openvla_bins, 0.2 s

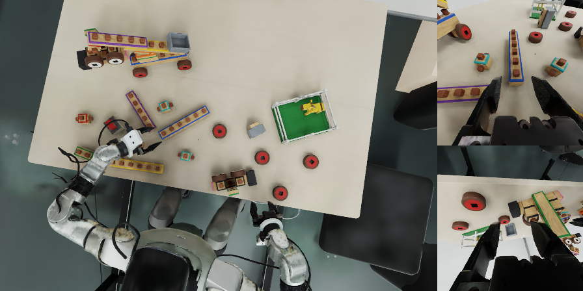R 136 184 825, -14 -48 87, -98 -4 -17, 51. L -214 -31 879, 76 -38 52, 48 87 -7, 51. Camera 935, 0 -7 -100

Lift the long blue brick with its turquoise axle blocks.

128 128 128 128 128 128 162 128 127 131 129 127 127 159
